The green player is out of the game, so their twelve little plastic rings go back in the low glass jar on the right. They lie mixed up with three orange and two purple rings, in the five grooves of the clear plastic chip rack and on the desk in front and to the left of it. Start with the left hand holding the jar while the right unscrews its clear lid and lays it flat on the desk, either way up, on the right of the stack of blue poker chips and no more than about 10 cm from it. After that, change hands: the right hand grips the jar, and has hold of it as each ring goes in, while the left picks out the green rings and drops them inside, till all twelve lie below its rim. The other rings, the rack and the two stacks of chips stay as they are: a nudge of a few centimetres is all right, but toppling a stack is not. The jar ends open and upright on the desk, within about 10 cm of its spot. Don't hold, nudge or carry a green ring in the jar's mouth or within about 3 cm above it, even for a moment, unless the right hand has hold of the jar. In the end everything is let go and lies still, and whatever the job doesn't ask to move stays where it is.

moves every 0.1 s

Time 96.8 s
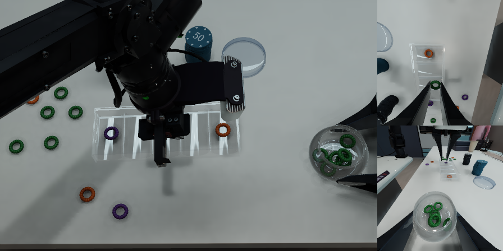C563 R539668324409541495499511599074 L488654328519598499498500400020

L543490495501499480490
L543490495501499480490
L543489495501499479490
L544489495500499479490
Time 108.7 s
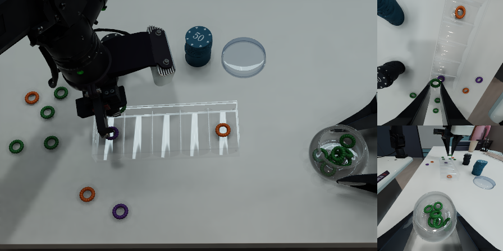C563 R539668324409541495499511599074 L466654338513599501519499402020

L540491495504499486490
L540490495504499486490
L540490494505500485490
L540490494505500485490
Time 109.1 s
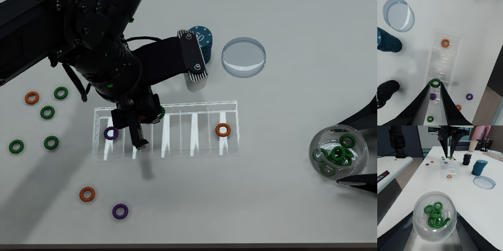C563 R539668324409541495499511599074 L479654334527596504518499402020

L541489495505500484490
L541489496504500484490
L541488496504500484490
L541488495504499484490
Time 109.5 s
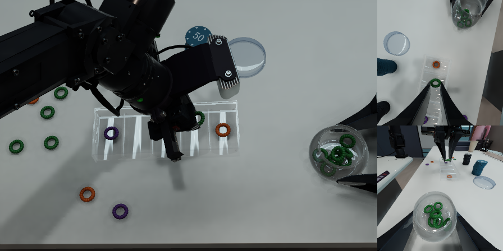C563 R539668324409541495499511599074 L492654331542590507517500401020

L541488495504499485490
L542487495504500485490
L542487495504500485490
L541487495504500486490
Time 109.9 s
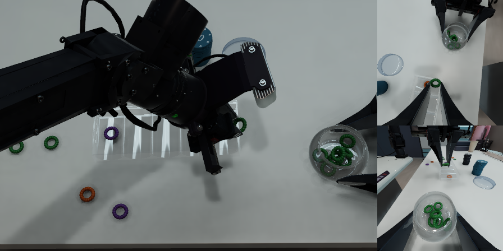C563 R539668324409541495499511599074 L503653327553584509517500401020

L541487495504500487490
L541487495503500489490
L540490494502500491490
L540490494501499494490
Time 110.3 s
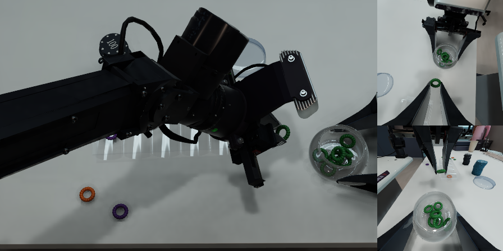C563 R539668324409541495499511599074 L518652323562578510516500401020

L540488496502499496490
L537490498502498497490
L531494499502498498490
L525495500502498498490
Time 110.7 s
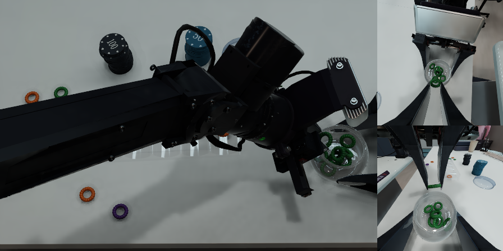C563 R539668324409541495499511599074 L530652320562577510516501401020

L519498502502498498490
L514499503502499497490
L511500504502499497490
L510498504502499497490
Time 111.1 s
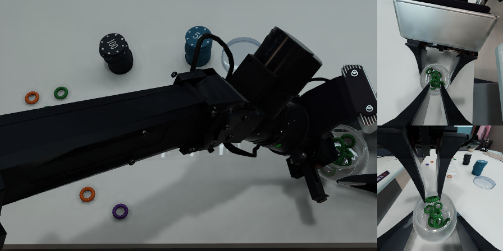C563 R539668324409541495499511599074 L534655319562578511516501401020

L510498503502499497490
L510498503502499497490
L510498503502499497490
L508497504502499497514
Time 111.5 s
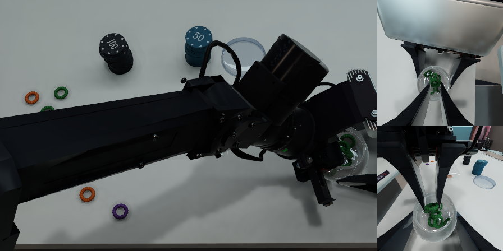C563 R539669324409541495499511599074 L536657319563577511517501401021

L505497503502499498507
L504496503501500498505
L503496501
L503496501
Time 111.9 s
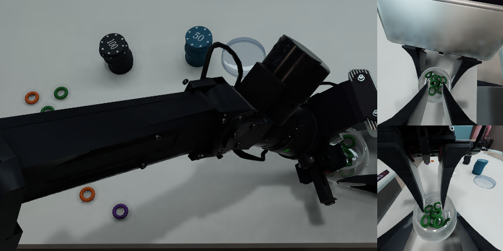C563 R539669324409542495499511599074 L536657320563577512517502401027

L503496501
L503496501
L503496501
L502496501
L502497501
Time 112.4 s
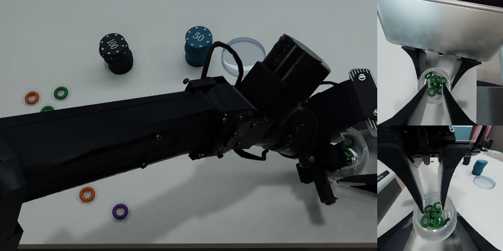C563 R539668324409541495499511599074 L536657320564576512517501401027

L501498501
L501498501
L501498500
L501498500
L492490501
